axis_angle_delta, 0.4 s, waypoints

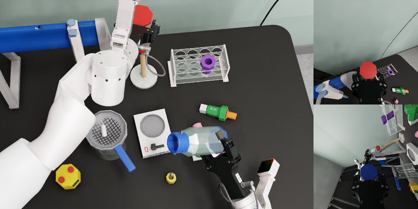R 424 -169 197, 87 37 33, 9 54 -84, 58. L 696 -35 278, 81 -27 -52, -32 -95 -1, 58. Camera 179 -19 1007, 39 -4 -92, -11 -99 0

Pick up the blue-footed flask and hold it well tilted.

right position: 0.0 -0.1 0.3; rotation: 0.57 -0.82 0.04 0.4; gripper: 4.5
left position: -0.1 -0.1 0.0; gripper: 4.5
